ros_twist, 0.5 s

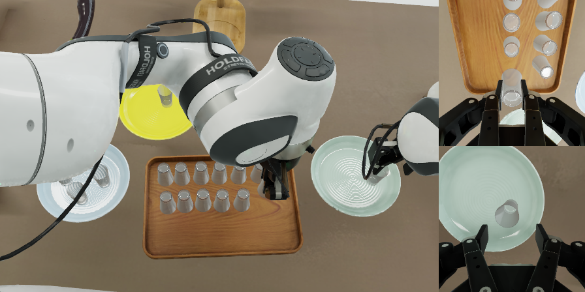R 384 -320 85, -1 10 -99, 8 -99 -10, 61. L 328 -82 110, 0 0 -100, 99 10 0, 27. Camera -16 3 850, 49 1 -87, 6 -100 2

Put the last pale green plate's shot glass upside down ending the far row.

right_twist: {linear: {x: 0.013, y: 0.010, z: -0.023}, angular: {x: -0.15, y: -0.01, z: 0.00}}
right_gripper: {position: 0.061}
left_twist: {linear: {x: -0.001, y: 0.002, z: -0.081}, angular: {x: 0.00, y: 0.00, z: 0.00}}
left_gripper: {position: 0.000}
